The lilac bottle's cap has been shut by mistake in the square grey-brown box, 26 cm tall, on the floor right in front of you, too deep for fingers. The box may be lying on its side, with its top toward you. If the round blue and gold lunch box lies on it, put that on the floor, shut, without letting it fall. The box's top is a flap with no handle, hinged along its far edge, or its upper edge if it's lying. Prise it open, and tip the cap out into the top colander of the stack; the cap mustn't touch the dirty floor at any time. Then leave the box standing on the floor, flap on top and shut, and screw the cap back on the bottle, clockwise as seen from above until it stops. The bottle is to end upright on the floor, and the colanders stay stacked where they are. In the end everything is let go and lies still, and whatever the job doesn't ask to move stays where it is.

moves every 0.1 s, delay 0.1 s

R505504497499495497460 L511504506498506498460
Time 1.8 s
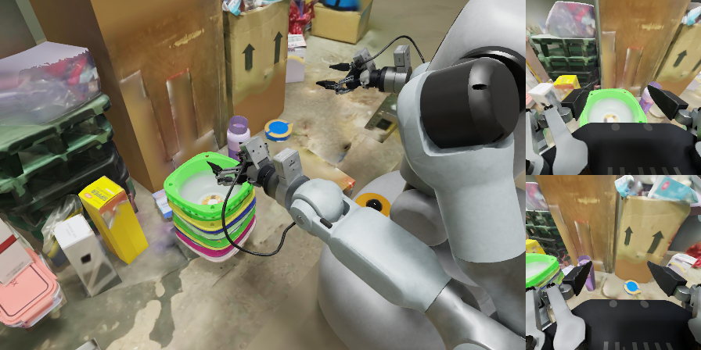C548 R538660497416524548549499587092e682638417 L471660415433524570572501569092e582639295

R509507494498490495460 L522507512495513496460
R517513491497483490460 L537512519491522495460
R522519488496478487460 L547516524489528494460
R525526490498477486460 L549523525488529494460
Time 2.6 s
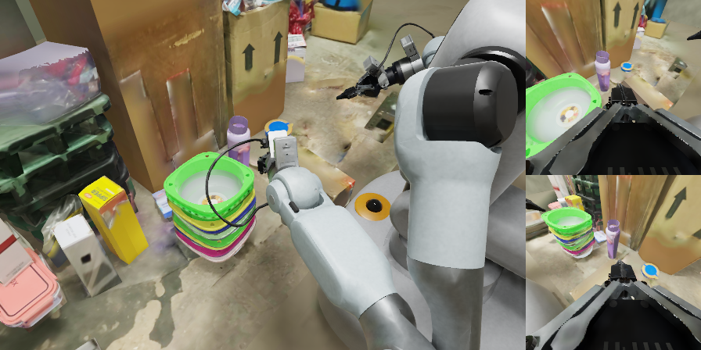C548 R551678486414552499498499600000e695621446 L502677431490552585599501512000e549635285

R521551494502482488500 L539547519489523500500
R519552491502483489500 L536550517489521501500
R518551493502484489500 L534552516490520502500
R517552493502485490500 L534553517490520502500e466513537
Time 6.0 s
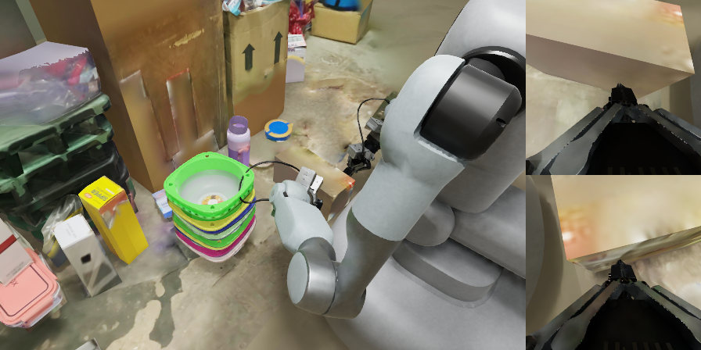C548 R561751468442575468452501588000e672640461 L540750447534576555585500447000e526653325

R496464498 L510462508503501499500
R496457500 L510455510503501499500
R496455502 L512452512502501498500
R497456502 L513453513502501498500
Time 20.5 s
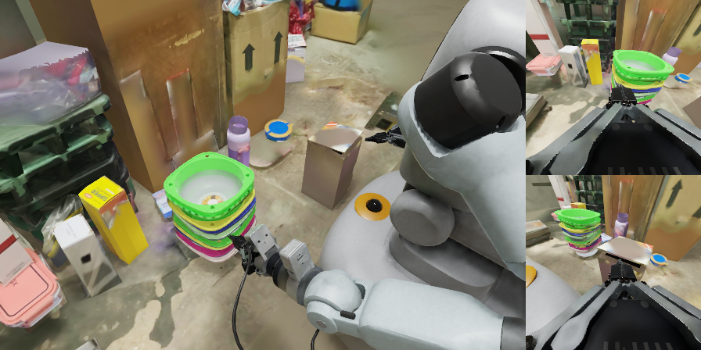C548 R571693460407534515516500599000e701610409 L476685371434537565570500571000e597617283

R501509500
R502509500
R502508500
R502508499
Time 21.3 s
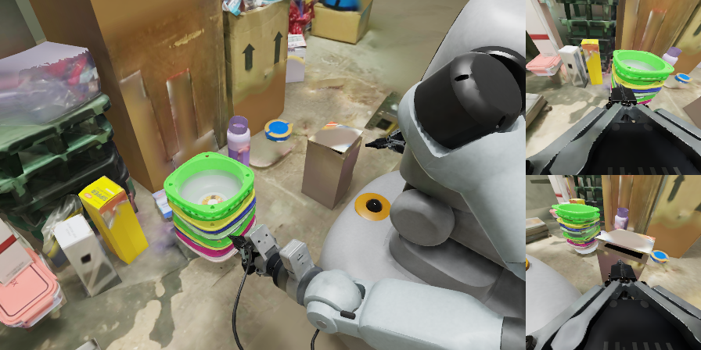C548 R572698460407535515516500599000e699613410 L476685371434537565570500571000e597617283

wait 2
R491503504
R483506508
R480504510
R482502510
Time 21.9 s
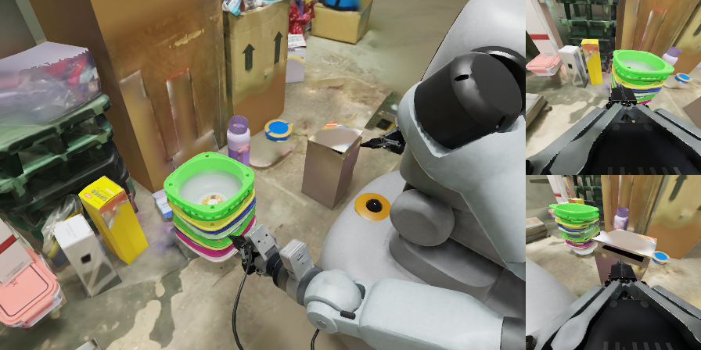C548 R568699462407534515516500599000e698617411 L476685371434537565570500571000e597617283

R483500512
R483499514
R484485510
R486473506
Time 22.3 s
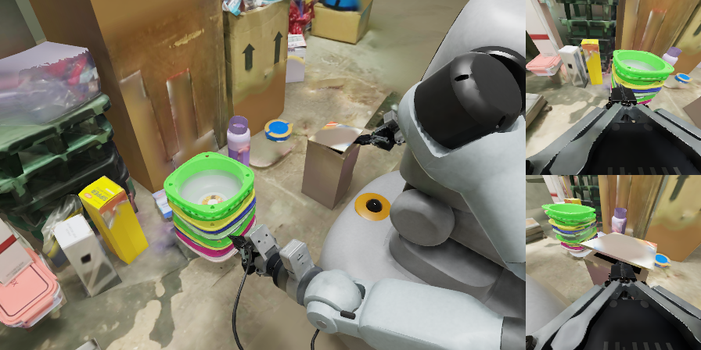C548 R561699466408535515516500599000e695622414 L476685371434537565570500571000e597617283

R480461507
R475458510
R468459515501499501500
R465463519501498500500
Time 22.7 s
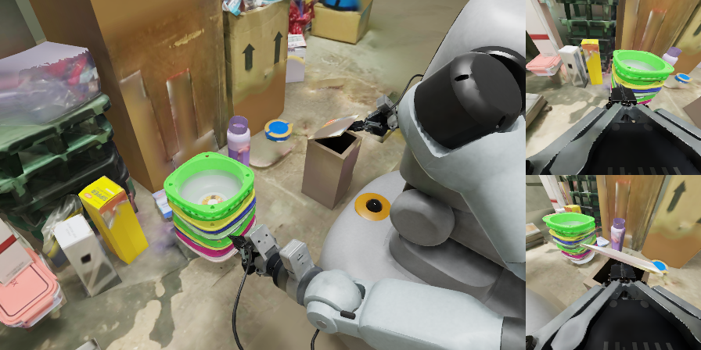C548 R553687469408536515516501599000e695624417 L476685371434537565570500571000e597617283

R466474521501496498500
R470482519500495497500
R476489517500496497500
R484492512501497498500
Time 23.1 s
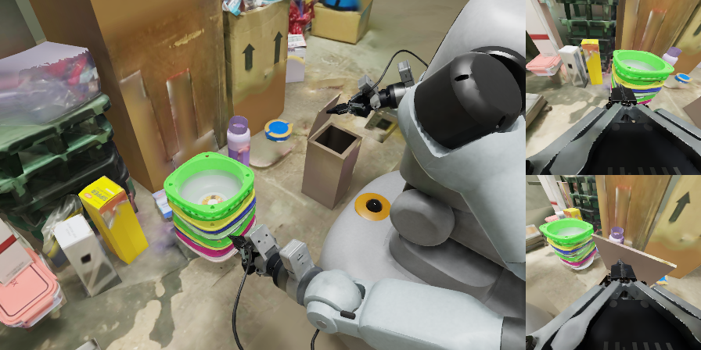C548 R541679477409540511512500599000e690631428 L476685371434537565570500571000e597617283

R488496509500496498500
R490501508500495496500
R490501509500495496500
R492500507500496497500
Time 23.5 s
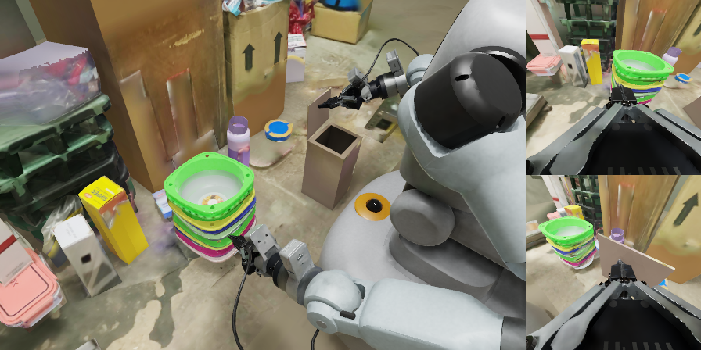C548 R536678480410543505506500600000e686635437 L476685371434537565570500571000e597617283

R493500507500497498500
R494501505500497498500
R494501505500498497500
R495501505500498497500
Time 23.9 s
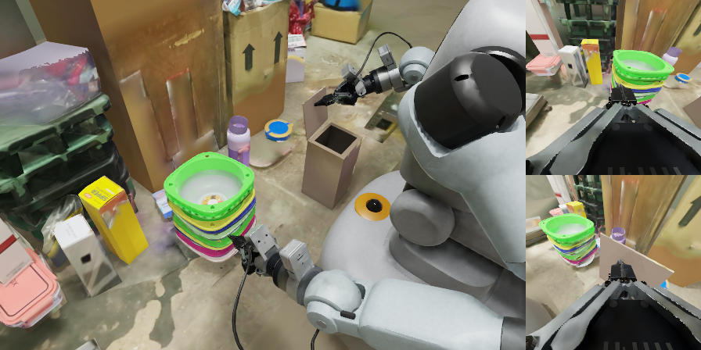C548 R533678483411546501501500600000e683637444 L476685371434537565570500571000e597617283

R495500504500498498500
R498501503
hold
hold
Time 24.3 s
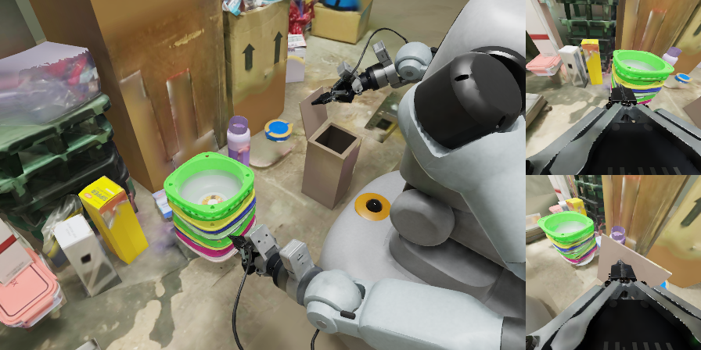C548 R532678484412548500499500600000e681638448 L476685371434537565570500571000e597617283

hold
R503502498505494499540 L500500500500500500540
R505503495511490499540 L500500500500500500540
R509505494519483498539 L500500500500500500540
R512508489523478496521 L500500500500500500540e490492489
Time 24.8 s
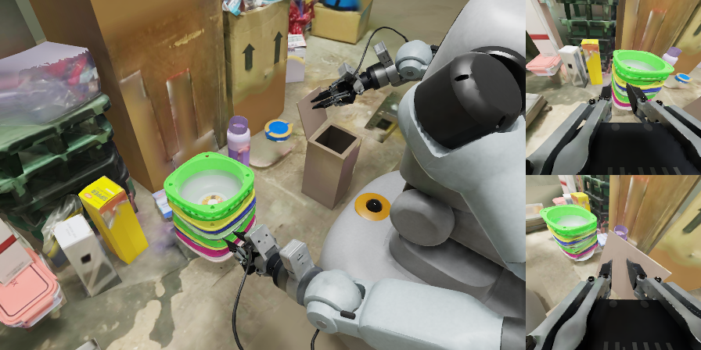C548 R533678483413549496489488599031e683634452 L476685371434537565570500571031e597617283

R513509490525477496508 L500500500500500500540e488491487
R512508488525476497500 L502501501500500499540
R512507488525475498500 L501500501500500499530
R512507489524474499500 L501499501500500500516
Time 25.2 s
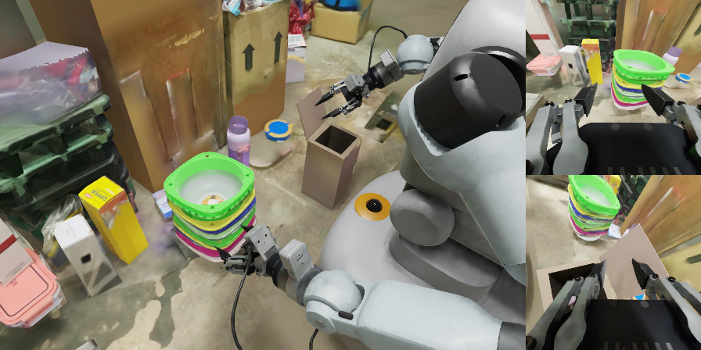C548 R538682479419557487457457579045e686623465 L476685371434538565570500571080e594615280

R512507490524474500500 L501499501501500500507
R512508492524475500500 Le494496495
R511507491523474500500 Le494496494
R511506491522474501500
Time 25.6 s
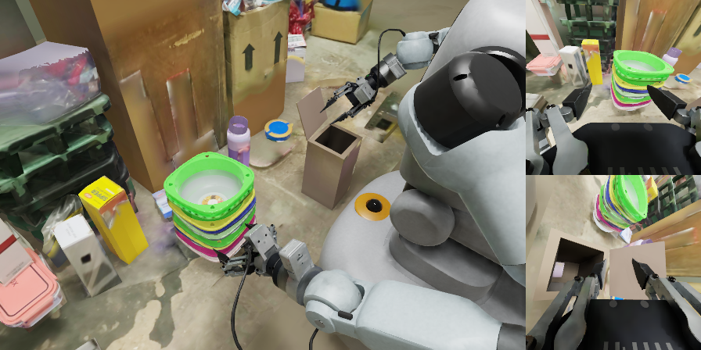C548 R542685474426563478434435538045e686614475 L476684371434537565570500571091e593614279

R511506492522473503500
R511507492521473503500
R511507494521473503500
R510506494521473503500
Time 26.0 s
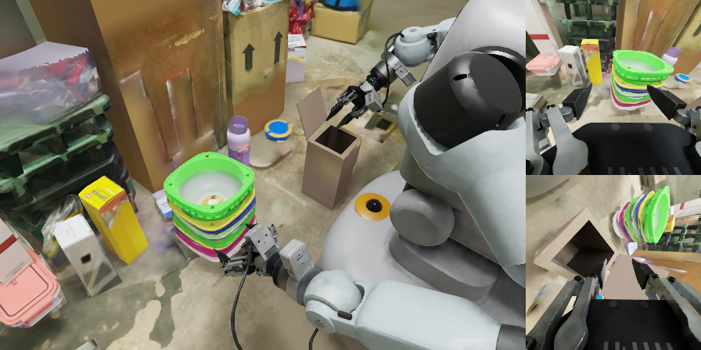C548 R547688471433569472431428488045e684609481 L476684371434537565570500571091e593614278

R510506494520472503500
R510505493518472504500e492485517
R510505494518472505500e491481519
R512508494519471504500
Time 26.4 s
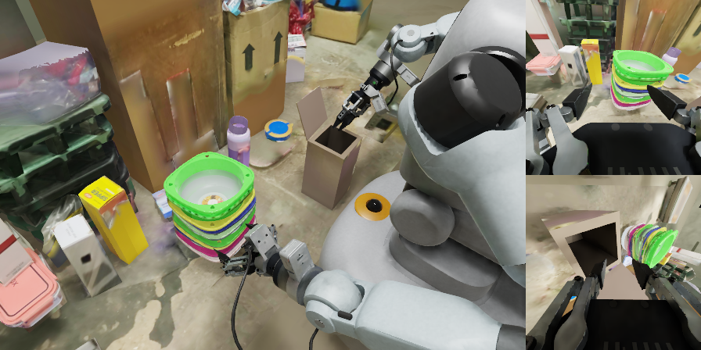C548 R551690468441574467450435443045e681605486 L476685371434537565570500571091e592614278

R511507494518471505500 Le496498497
R510505494517471506500e491487514 Le496497497
R511506495516470506500e489485516
R511506495516470505500
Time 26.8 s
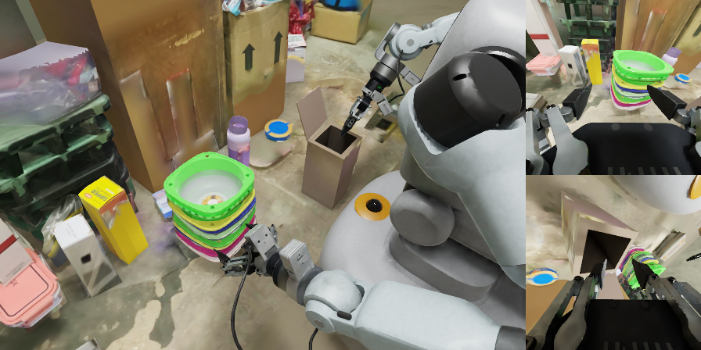C548 R556693466450579465486452413045e678601491 L476684371434537565570500571091e592613277

R510507496515470505500
R509506495515470506500
R509505497514470507500e491493509
R510505496513469507500e491493509
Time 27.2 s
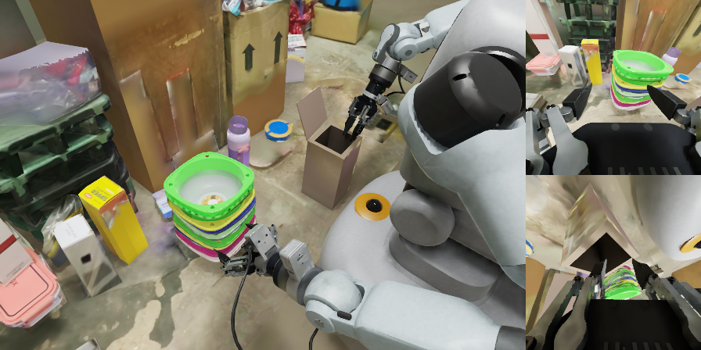C548 R560696465459584463530475408045e675599495 L476685371434537565570500571091e592613277

R510506498513469506500
R510506497513469506500
R506504497510475505500
R504503496507482504500
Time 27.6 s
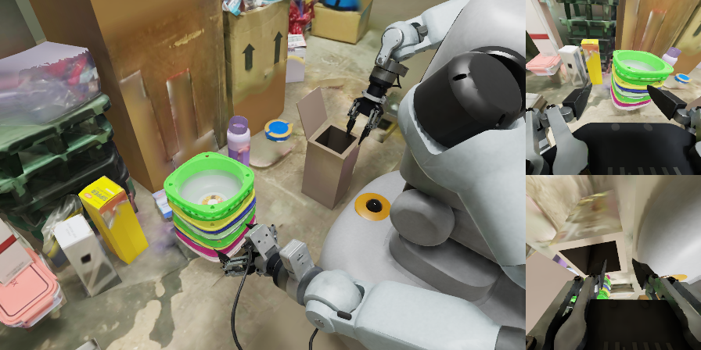C548 R565699465468588464569495428045e672597498 L476685371434537565570500571091e592613277

R501501497503491502500e496495505
R501500496e497494504
hold
hold
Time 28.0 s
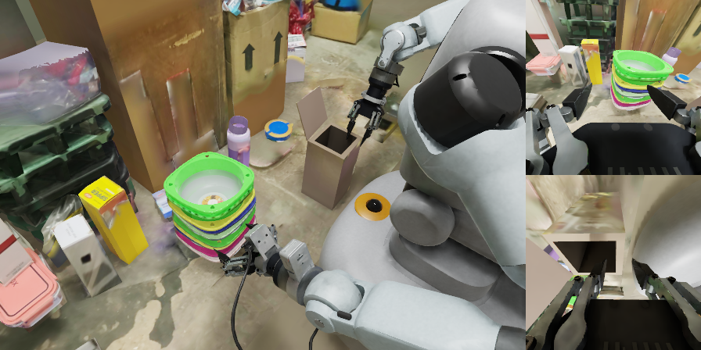C548 R565700464470588464577500436045e670597499 L476685371434537565570500571091e592613277

hold
hold
R496511494
R493521491
R494522490
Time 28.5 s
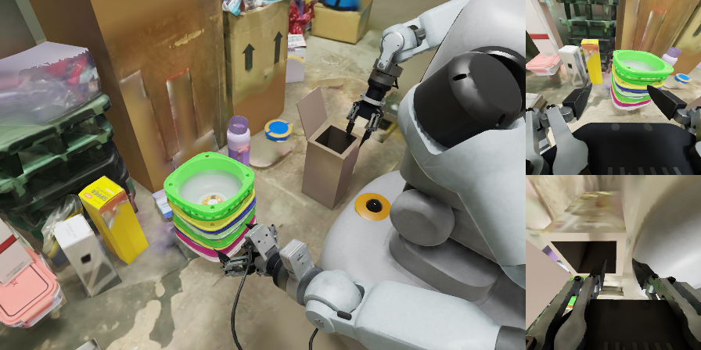C548 R564702462470588464577501436045e669598499 L476685371434537565570500571091e592613277

R495519494
R495516495
R496514495
R497512496
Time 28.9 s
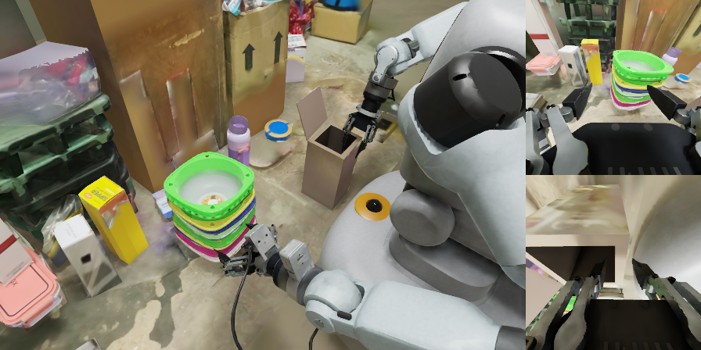C548 R562709459470588464577500436045e665602501 L476685371434537565570500571091e592613277

R498508498e491497506
R498507498e491495507
R498506499
R498507498
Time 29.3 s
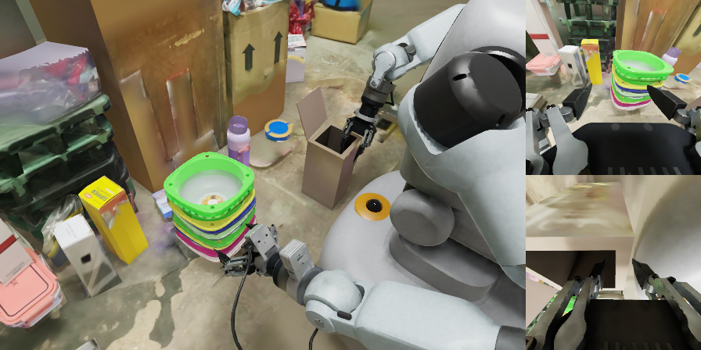C548 R561712458470588464577500436045e662602502 L476685371434537565570500571091e592613277

R497507497
R498508497e491498505
R499506498e492495505
R500502500
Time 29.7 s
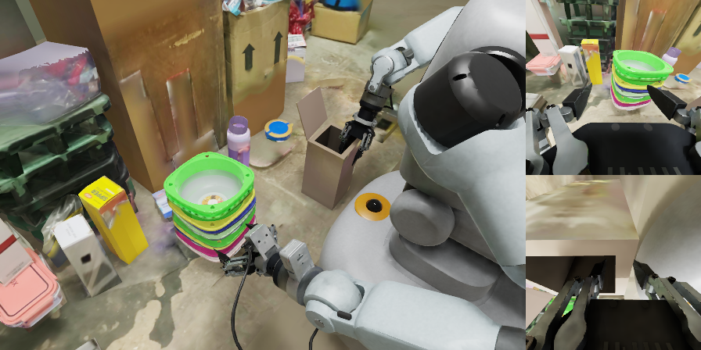C548 R560714457470588464577500436045e660603503 L476685371434537565570500571091e592613277

hold
hold
hold
R500500500500500500460
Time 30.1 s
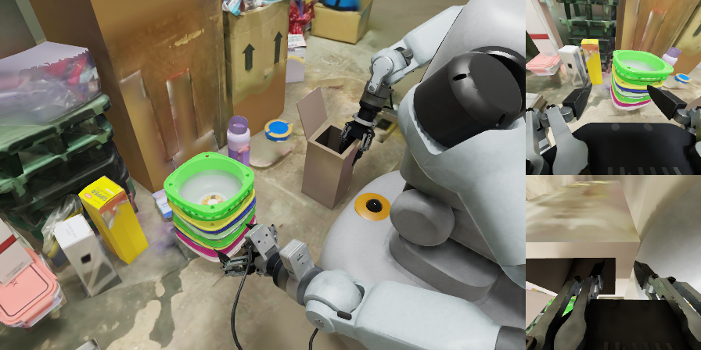C548 R561715457470588464577500436045e659602504 L476685371434537565570500571091e592613277

R500500500500500500460
R500500500500500500465
R499500500500500500484
R499500499500500500490
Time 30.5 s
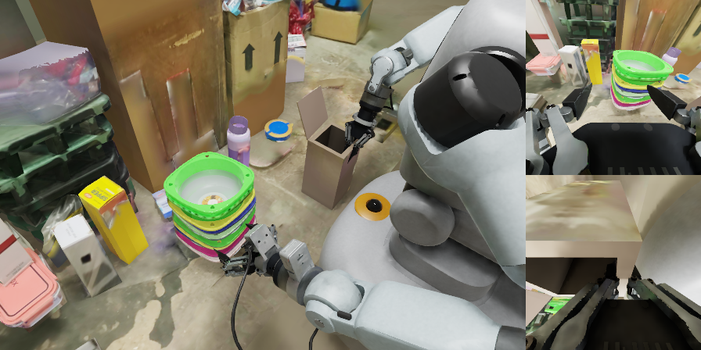C548 R561715457470588464577500436011e659602504 L476685371434537565570500571091e592613277

R500500499500500500491
R500500499500500501492
R500500500500500501492
hold
